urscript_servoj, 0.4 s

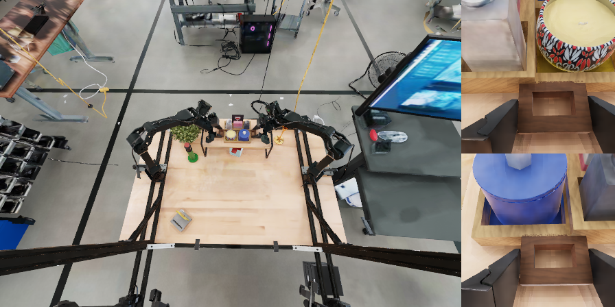R joints -45 93 67 -28 -31 -34, 230 -117 168, 1 71 -71, 100 -1 -1, 46. L joints 44 99 74 -29 29 34, 232 80 167, -1 -71 -71, -100 1 1, 46. Camera -302 11 1037, 42 1 -91, 1 -100 0
servoj([-0.7828, 1.6166, 1.1775, -0.4930, -0.5341, -0.5977]) # right
rq_move(108) # right
servoj([0.7634, 1.7343, 1.2999, -0.5129, 0.4976, 0.5898]) # left
rq_move(108) # left

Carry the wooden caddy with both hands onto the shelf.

servoj([-0.7829, 1.6182, 1.1740, -0.4875, -0.5333, -0.5982]) # right
rq_move(43) # right
servoj([0.7638, 1.7351, 1.2971, -0.5101, 0.4965, 0.5903]) # left
rq_move(43) # left
